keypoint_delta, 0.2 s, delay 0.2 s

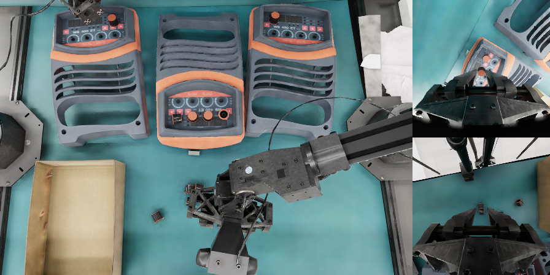R 42 600 -56, -7 92 -39, -99 -1 17, 31. L -247 548 396, 10 99 7, 59 -1 -81, 20. Camera 675, 1 98 20, 100 -1 0

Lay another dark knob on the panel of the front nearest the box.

R502510497505499498496499499 L500500500492500511508500489
